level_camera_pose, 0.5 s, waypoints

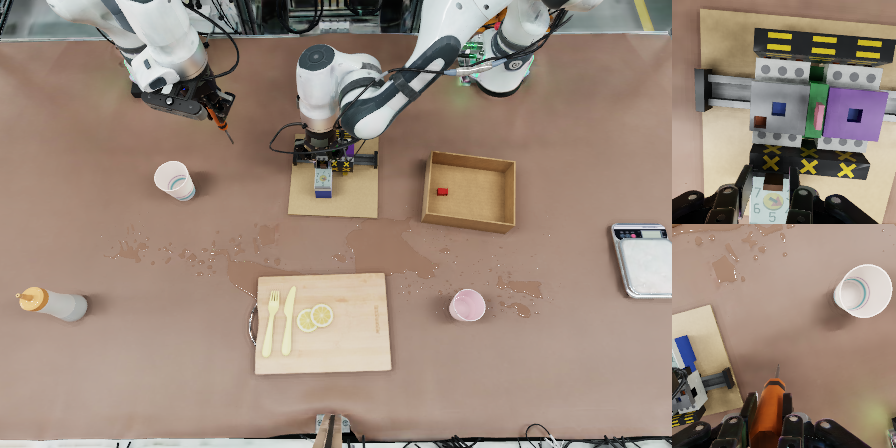R -279 768 539, 4 100 4, -96 2 27, 22. L -46 961 518, -2 99 -12, 100 2 2, 30. Camera 1056, -1 94 34, 100 1 0
R430692385504600504404502527022 L488740380498599488600502502030

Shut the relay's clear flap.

R430692385503600504404502527000 L489730381498599488600502502030
